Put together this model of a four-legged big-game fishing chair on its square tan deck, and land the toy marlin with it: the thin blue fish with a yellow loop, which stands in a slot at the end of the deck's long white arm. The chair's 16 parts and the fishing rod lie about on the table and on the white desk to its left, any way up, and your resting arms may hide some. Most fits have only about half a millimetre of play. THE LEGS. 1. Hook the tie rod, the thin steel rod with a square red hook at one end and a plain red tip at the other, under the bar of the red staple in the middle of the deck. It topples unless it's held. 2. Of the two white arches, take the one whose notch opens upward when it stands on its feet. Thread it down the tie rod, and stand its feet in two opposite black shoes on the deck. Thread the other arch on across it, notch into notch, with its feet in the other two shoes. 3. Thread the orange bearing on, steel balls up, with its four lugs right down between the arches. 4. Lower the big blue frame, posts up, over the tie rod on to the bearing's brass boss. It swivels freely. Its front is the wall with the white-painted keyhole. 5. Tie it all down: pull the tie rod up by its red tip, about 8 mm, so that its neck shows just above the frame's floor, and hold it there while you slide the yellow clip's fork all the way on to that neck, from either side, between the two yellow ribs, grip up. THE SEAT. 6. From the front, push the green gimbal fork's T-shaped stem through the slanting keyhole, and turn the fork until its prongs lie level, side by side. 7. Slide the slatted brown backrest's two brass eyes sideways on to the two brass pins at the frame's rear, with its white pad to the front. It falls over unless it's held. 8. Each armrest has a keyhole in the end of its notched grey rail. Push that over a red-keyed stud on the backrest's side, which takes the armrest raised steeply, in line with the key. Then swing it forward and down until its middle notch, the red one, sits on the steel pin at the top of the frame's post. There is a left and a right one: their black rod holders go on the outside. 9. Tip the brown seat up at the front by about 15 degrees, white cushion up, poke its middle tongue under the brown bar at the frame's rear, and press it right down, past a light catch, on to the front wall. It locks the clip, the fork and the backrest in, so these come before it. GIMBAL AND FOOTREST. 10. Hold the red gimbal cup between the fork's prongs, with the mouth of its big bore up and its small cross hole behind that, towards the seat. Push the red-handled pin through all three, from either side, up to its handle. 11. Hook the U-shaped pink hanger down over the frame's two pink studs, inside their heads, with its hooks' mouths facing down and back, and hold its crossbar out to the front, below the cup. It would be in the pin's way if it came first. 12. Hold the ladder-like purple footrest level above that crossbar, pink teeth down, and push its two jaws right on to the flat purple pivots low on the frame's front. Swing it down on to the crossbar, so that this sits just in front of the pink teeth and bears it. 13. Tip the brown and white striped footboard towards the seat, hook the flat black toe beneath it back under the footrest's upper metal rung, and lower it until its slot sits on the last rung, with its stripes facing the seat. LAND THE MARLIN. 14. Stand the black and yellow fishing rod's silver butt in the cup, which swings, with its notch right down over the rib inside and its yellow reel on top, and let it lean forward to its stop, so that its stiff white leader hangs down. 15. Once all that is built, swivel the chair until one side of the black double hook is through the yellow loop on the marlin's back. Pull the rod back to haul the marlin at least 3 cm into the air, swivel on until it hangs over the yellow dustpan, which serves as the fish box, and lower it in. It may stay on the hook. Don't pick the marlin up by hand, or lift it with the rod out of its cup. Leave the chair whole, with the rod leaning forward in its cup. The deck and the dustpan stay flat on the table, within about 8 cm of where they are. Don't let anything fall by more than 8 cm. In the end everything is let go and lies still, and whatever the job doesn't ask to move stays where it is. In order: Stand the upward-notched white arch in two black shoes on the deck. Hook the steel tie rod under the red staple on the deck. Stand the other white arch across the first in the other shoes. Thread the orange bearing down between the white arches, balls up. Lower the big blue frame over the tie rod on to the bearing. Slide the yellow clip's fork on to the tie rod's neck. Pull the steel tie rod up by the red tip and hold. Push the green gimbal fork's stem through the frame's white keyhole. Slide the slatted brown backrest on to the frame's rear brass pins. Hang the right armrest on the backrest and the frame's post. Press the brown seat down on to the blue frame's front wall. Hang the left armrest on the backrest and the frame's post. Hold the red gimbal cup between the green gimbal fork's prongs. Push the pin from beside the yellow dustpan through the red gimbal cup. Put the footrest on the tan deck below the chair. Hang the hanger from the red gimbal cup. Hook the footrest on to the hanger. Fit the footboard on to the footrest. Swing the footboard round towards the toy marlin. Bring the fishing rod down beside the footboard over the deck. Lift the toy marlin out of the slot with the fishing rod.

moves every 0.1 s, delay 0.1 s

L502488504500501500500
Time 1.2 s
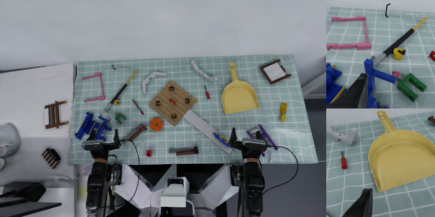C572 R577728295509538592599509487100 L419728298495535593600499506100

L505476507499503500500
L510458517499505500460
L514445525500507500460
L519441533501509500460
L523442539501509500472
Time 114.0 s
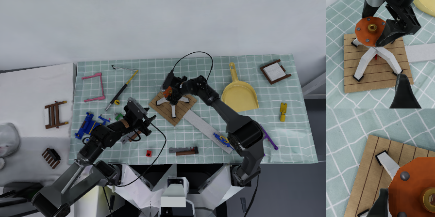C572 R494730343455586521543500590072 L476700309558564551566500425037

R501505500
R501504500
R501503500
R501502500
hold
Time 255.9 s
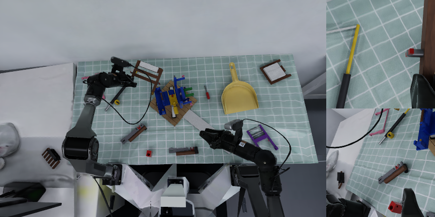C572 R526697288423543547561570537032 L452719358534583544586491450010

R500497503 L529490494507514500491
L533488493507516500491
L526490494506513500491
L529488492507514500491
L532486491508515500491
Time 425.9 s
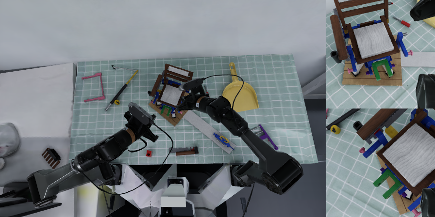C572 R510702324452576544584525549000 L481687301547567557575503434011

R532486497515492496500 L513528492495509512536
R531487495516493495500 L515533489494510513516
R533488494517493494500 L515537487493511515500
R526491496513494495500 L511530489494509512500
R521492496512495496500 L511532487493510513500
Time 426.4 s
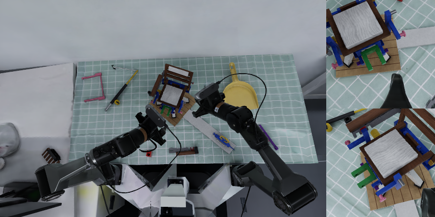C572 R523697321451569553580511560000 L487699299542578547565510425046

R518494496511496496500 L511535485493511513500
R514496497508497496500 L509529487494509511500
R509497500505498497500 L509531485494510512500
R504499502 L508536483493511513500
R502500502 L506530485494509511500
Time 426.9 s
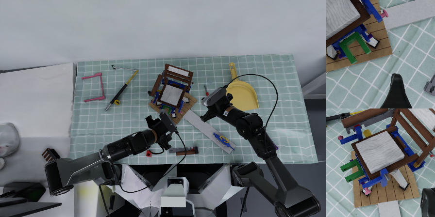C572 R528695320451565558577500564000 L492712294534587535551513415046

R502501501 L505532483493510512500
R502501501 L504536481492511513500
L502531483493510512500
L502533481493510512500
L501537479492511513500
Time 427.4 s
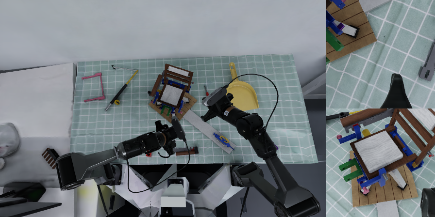C572 R528695320451565558576500564000 L495723288525594523537513408046

L500532482493510511500
L498535480492510512500
L497537478492511512500
L496534480492510511500
L495534480492509510500
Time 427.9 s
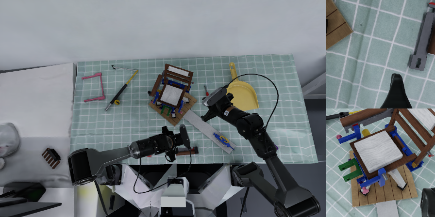C572 R529695320451565559577500564000 L496735282514598513523509403046

L496531482493508509500
L496530483494508508500
L497526485495507507500
L497518489496505504500
L497515492497503503500
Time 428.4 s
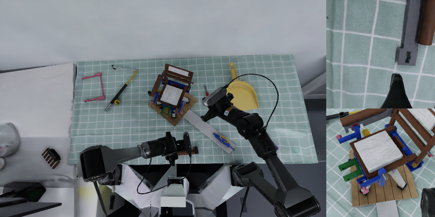C572 R529695320451565559577500564000 L495746276504600505512504401046

L497514493497502503500
L496514493497502503500
L496513493498502502500
L496512494498502502500
L497512494498501502500
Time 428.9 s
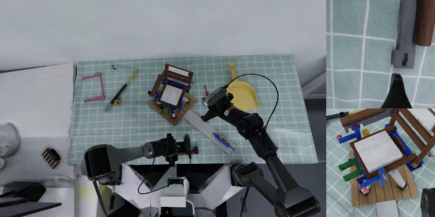C572 R529695320451565558577500564000 L494751275502600502509502400046

L497512494498501502500
L496511494498501502500
L496507495
L496505495
L497503496
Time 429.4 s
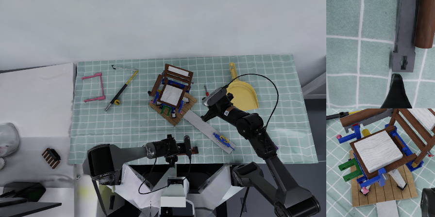C572 R529695320451565558577500564000 L494754274500600501508501400046

L497503496
L497503496
L497503496
L497503497
L498502498
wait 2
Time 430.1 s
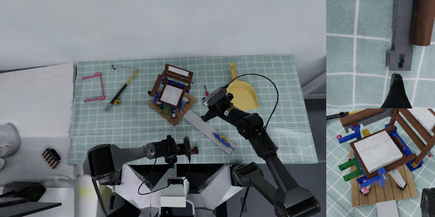C572 R529695320451565558577500564000 L493754273499600500508500400046

hold
L501507506
L501513510
L501515513499499500500
L500515511
L500514508
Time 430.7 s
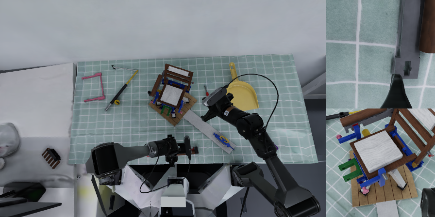C572 R529695320451565558577500564000 L494759275499600499507499400046

L500512505
L500510504
L499509504
L499509504500500500500
L499509504
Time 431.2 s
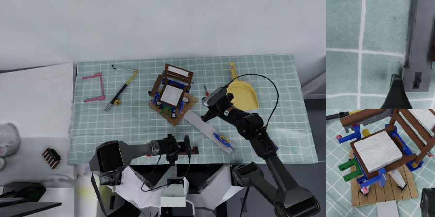C572 R529695320451565558577500564000 L494763276499600499507499400046

L499507504
L499504504499499500460
L499501504499498500460
L499500504500498500468
L499500503500499500475
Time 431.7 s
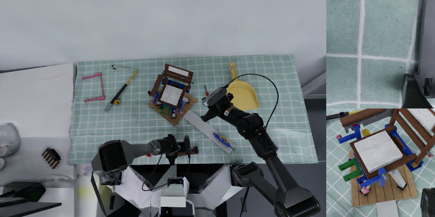C572 R529695320451565558577500564000 L494765276499600498506498400025

L499500503500499500475
L499500503500499500475
L500500503
L500500503
L500500502
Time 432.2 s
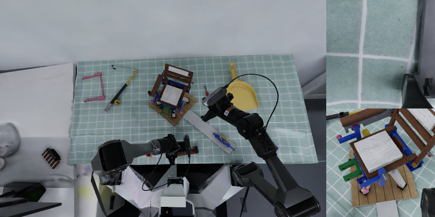C572 R529695320451565558577500564000 L494765276499600498508498400025

hold
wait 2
R496504492496502503500 L500489502
R492509483492503505500 L500479503501499499490
R489512476489504507540 L499466508501497496490
R487513473487505508540 L498455511502495493490
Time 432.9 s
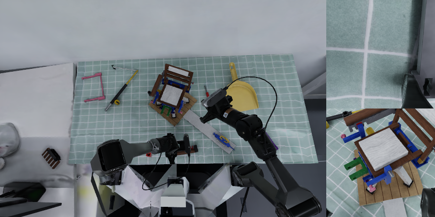C572 R527697316449566556578508562010 L493762278500600498509498400025

R489512475488505507531 L498456511501495493490
R489510477488506507511 L495457512501494491490
R489508478488506507500 L493457512501493490490
R488507480488506507500 L491457512501492488490
R487505480487507508500 L487459511501491487490
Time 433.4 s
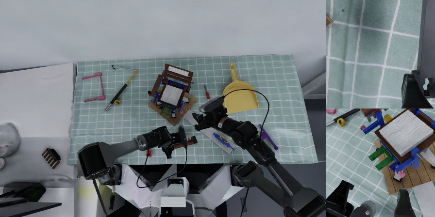C572 R521701307446569549581527552041 L491745285512599502519500402025

R486504481487508509500 L483460511502491487490
R488503484488507508500 L484466508501492489490
R486501485488507509500 L482467508502492488490
R483499485487508510500 L480466508503491486490
R486498489490507508500 L484473505503493488490
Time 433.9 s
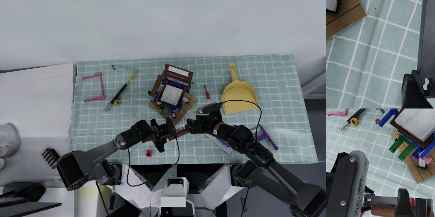C572 R515702300441569542581546537041 L484732290527596508532498405025

R482496491489508509500 L483472506505492487490
R477494492488508511500 L480470507506490485490
R470491491486510513500 L478468509508489484490
R467489492485510514500 L479468509509489484490
R467490495486510513500 L484475506509491487490
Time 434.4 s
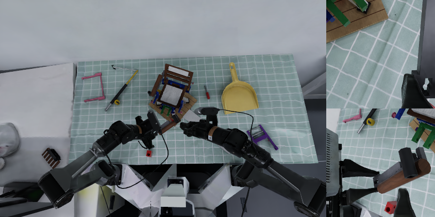C572 R508700296436566538576562519041 L475722294540590518544499410025

R469491497488508511500 L489481503507493489490
R473494498490506509500 L493485502506495492490
R480494499494504506500 L497489501504497494490
R483497501496502504500 L500491500503499495490
R484499501497501503500 L501494499502500496490
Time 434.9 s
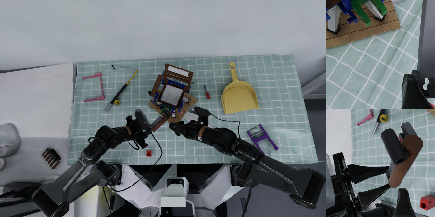C572 R498698294431564535568574499041 L470717296546584528552500414025

R485499502498501503500 L502494499502500497490
R486499501498501503500 L503495499502500497490
R486499501498501502500 L503495499502500497490
R486499501499501502500 L502496500
R486500501499500502500 L502497499
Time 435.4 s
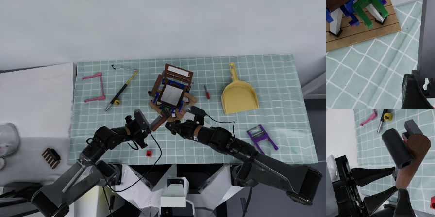C572 R493699295430563534565576494041 L470716296548583530552500414025

R490499502 L501498499
R493499501
R494498501
R495498501
R495498500
R495498500
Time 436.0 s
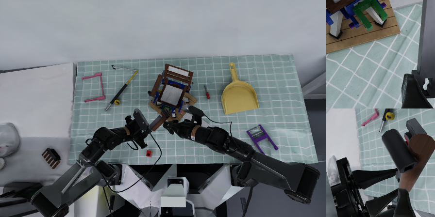C572 R492699295430562534564576493041 L471715296549582530552500415025

R496499500
R498499500
hold
hold
hold
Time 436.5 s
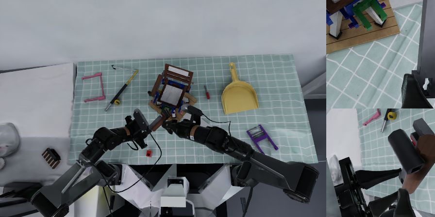C572 R491699295429562534564576495041 L471715296549582530552500414025

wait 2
R493506504500498499500
R487510508499496498500
R485511509499495498500
R490507508499497499500
R492506507
R493505507
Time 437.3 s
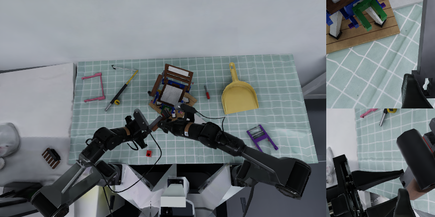C572 R486703297429564528567574498041 L471715296549582530552500414025

R493505507
R496503505
R496503505
R496503504
R495504505
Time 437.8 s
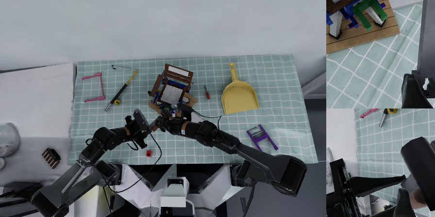C572 R484705298429564529567574498041 L471715296549582530552500414025

R494504504
R496502503500501501460
R498501502500501501460
R500500502500501501474
R501500502499501501482
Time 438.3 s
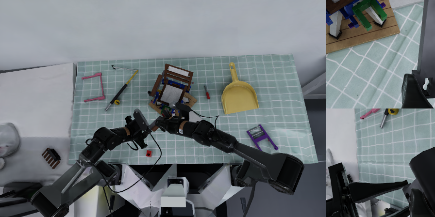C572 R482706299429564529567575498019 L471716296549582530552500414025

R501500502499501501482
R500501501500500501482
hold
hold
hold
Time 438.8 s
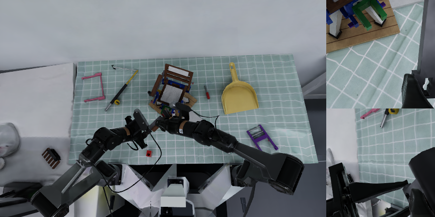C572 R482706299429564529566575498019 L471716296549582530552500415025

hold
hold
L501500501500500500514
L501500500500500500514
L501499500500500500512
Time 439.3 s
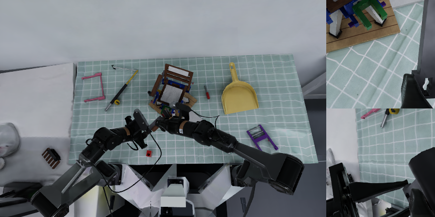C572 R482706299428563529565576499019 L471716296549582530552500414037

hold
R502501499
R502501499
R502501499 L497495499
L494490497
L490486494
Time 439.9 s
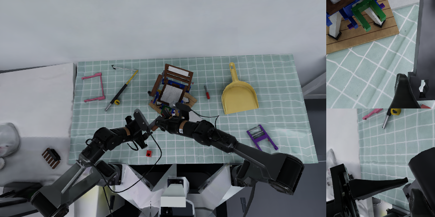C572 R482706299428563529565576499019 L471714295549582530551500414038

L487485493
L486485493
L486484492
R508499511502503499490 L487479496497498500500
R516498522503506499490 L487475499495496500500
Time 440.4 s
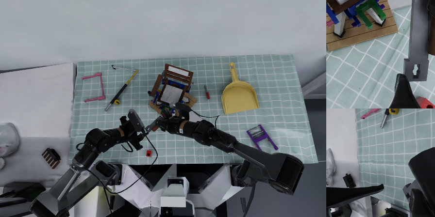C572 R482706300428564529566575498019 L467708294549582530552501415038

R524497531505508498490 L493479512493493500500
R529495534506508498490 L499486522491490500500
R530493533507508498490 L503492530490488500500
R532493532507508497490 L504499535490485501500
R532493530507508497490 L504503539492484502500
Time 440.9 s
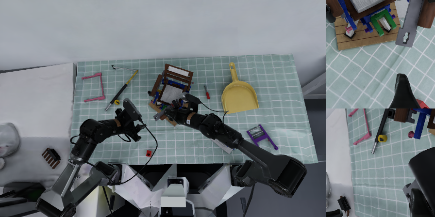C572 R492706312434564540568573494019 L466699301547583530561494421038

R534494530507507497490 L503507542493483503500
R535494528507507496490 L503509545495483503500
R536494527507508496490 L504509547497483503500
R536494525506508496490 L505510547499484503500
R525495517505505497490 L503508533500489503500
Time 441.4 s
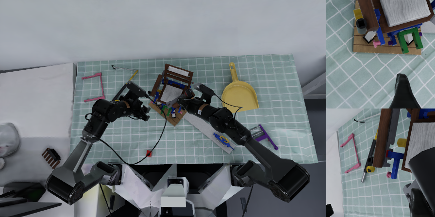C572 R506705324443563552570571490019 L469701318537587532577490437038

R527495515505505497490 L504509532501489503500
R531494516505506496490 L506511535502489503500
R537493519506508496490 L508513542502487503500
R526494514505506497490 L505511532502490502500
R528495513505506496490 L506512531503491502500
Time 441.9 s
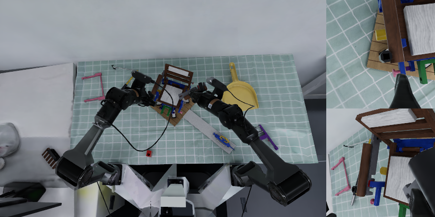C572 R519704331452563561572568487019 L472706332529588538586493449038

R533494514506506495490 L508514533504491502500
R541493516506508495490 L511517538504490502500
R543492515506508494490 L509519534504492502500
R543492513506509494490 L508519528503494501500
R543493511505509494490 L507518523503496501500
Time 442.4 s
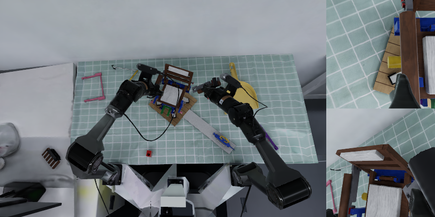C572 R536703337464562570575564481019 L477713346522587544592497460038

R544494509505509494490 L505512516502497501500
R546493508505509493490 L502506509
R546493506505509493490 L500501504
R545493504504509493490 L499500503
R545493501504509493490 L499500503
